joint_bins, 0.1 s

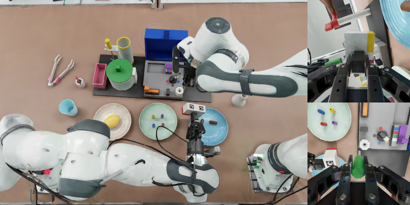R joints 27 -6 23 -132 9 132 -41, 316 -108 231, -1 12 -99, 100 -4 -2, 22. L joints -96 55 -6 -84 86 89 -32, 171 -155 122, 99 -6 -10, -8 31 -95, 22. Camera -81 26 1034, 34 1 -94, 0 -100 -1

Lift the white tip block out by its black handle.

129 131 128 127 126 132 130 0 129 120 127 116 127 129 133 1
